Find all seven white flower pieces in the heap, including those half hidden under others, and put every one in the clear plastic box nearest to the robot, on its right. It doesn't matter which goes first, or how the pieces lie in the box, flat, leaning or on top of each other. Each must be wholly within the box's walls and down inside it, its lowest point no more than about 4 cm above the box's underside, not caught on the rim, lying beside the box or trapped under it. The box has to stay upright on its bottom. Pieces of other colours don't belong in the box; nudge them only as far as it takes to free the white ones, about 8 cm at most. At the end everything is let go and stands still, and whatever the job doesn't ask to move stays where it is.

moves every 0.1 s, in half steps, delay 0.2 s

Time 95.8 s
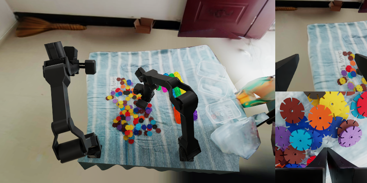C557 R516718375497600504550498587000 L435641386506562578600501492086

R499504498498500501505
R499502498500500500505
R502504499499500498505
R506502501499500498505
R512502504500500500505
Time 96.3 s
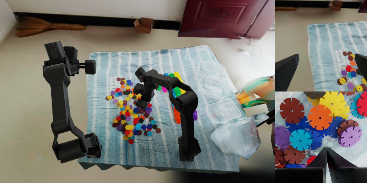C557 R516718375497600504550498587000 L435641386506562578600501492086

R517502508500500500505
R520502509500500500505
R520502509499500498505
R520502506499500498505
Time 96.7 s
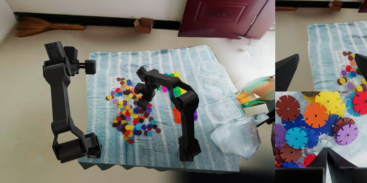C557 R519718376496600504550499587000 L435641386506562578600501492086

R514502507499500498505
R511502502499502498505
R506496501500500500505
R504488500500500500505
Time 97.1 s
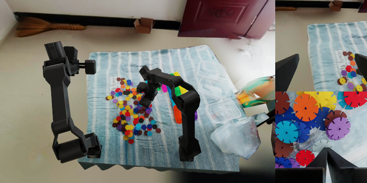C557 R521718377496600503550499586000 L435641386506562578600501492086

R502490499499506498508
R497494499500512500508
R499498498500520500514
R498500497498522501510
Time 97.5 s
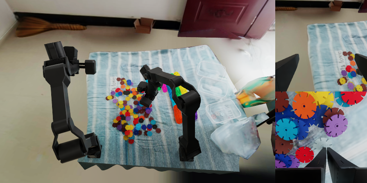C557 R522717377497600503553499585005 L435641386506562578600501492086

R496498498498524501515
R496498498500522500508
R498500497500524500520
R498500497498524501514
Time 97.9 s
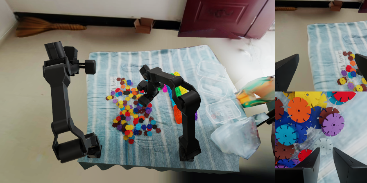C557 R521717377498600503566499575025 L435641386506562578600501492086

R499498498498520501508
R499498498500516500500
R499500498500508500500
hold
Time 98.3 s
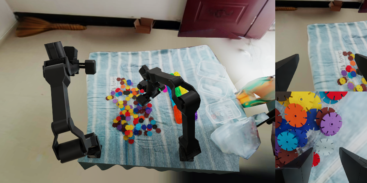C557 R521717377498600503576499566038 L435641386506562578600501492086

hold
hold
hold
R498500501500508500500
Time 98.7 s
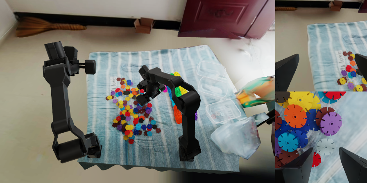C557 R521717377498600503577499564038 L435641386506562578600501492086

R500504500498516501500
R499506503499518503500
R497508499499516503500
R498512501498510501500
R500512500
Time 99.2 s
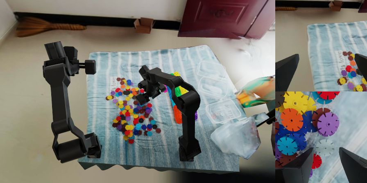C557 R521718377498600504583500556038 L435641386506562578600501492086

R500508500
hold
hold
hold
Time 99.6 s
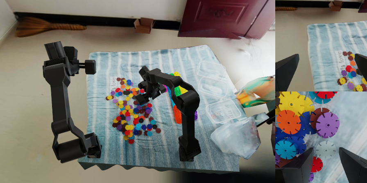C557 R521719377498600503584500554038 L435641386506562578600501492086

hold
R498500501500500500496
hold
R500500500500500500484
R500500500500500500489
R499502498500500500494
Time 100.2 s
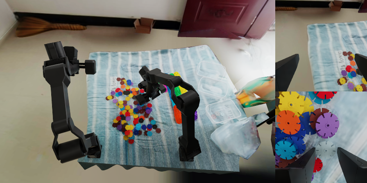C557 R521719377498600503584500554028 L435641386506562578600501492086

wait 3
R503494498500500500506
R503486498
R501484497
R500482500
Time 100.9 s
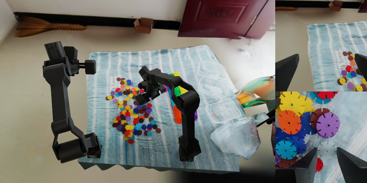C557 R521718377498600503584500554026 L435641386506562578600501492086

R500488500
R501492502
hold
hold
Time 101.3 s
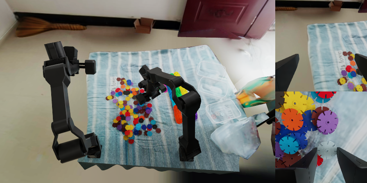C557 R521716376498600503584500554026 L435641386506562578600501492086

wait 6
R512496497
R523490495500502500500
R553478490499506498500
R578468485497508499500
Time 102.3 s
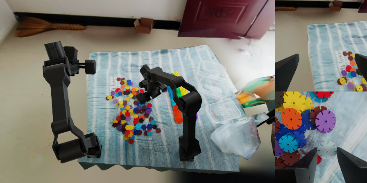C557 R523715376498600504584500554026 L435641386506562578600501492086

R608464483497510499500
R624464478499510498500
R631468475499510498500
R631472475499508498500
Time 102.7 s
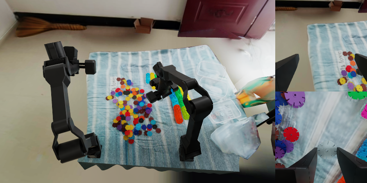C557 R543707373498600502588501548026 L435641386506562578600501492086

R632472477497508499500
R634472476497510499500
R634472476498510501500
R634472476500512500500
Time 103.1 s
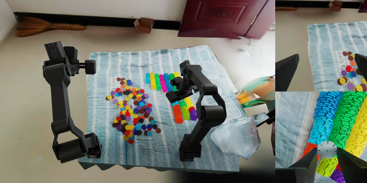C557 R570701368498600501591502542026 L435641386506562578600501492086

R634476476499510498500
R634482476499510498500
R637490476497510499500
R635494477497510499500
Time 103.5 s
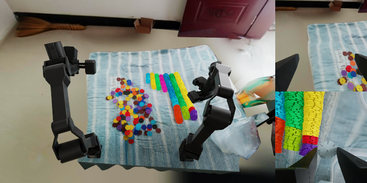C557 R597696364497600502594502535026 L435641386506562578600501492086

R625522477497510499500
R616548480499510498500
R571576488
R530588495
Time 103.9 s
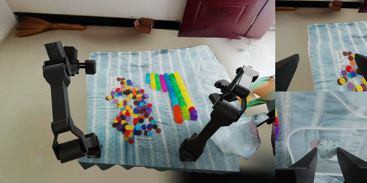C557 R623700359497600501596502528026 L435641386506562578600501492086

R501574502
R500548500
R500520500500500500514
R500508500500500500514
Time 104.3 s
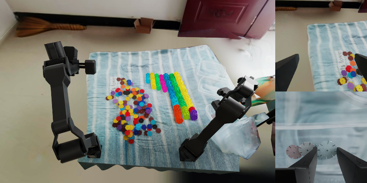C557 R626714358498600501596501527026 L435641386506562578600501492086

R501502502500500500509
hold
hold
hold
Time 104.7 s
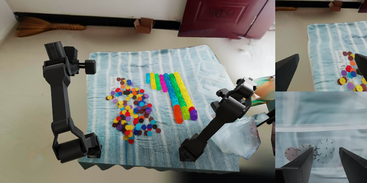C557 R626715358498600500596502527038 L435641386506562578600501492086

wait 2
R500490500
R498480501
R500452500
R500430500
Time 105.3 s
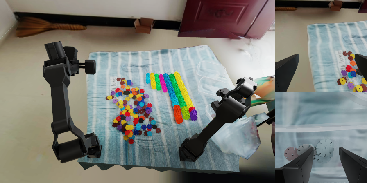C557 R626713358498600501596502527038 L435641386506562578600501492086

R500420500
R500420500
R500442500
R500462500
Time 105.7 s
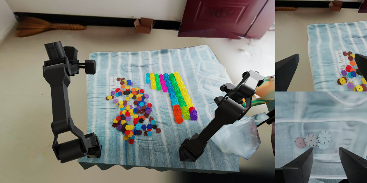C557 R627699358498600500596502527038 L435641386506562578600501492086

R500486500
R500494500
hold
hold
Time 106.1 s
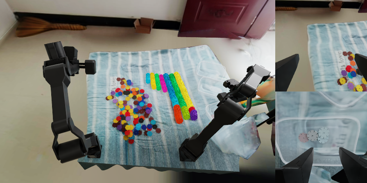C557 R627694358498600500596502527038 L435641386506562578600501492086

hold
hold
hold
hold
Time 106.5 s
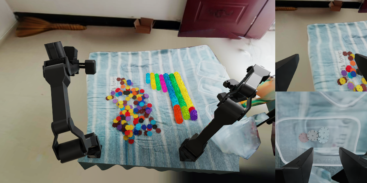C557 R626694358498600500596502527038 L435641386506562578600501492086

hold
hold
hold
hold
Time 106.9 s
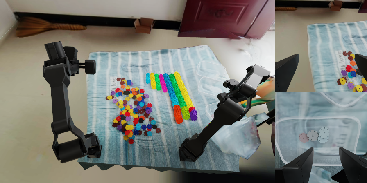C557 R626694358498600500596502527038 L435641386506562578600501492086

hold
hold
hold
hold
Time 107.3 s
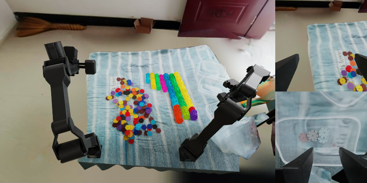C557 R626694358498600500596502527038 L435641386506562578600501492086

done
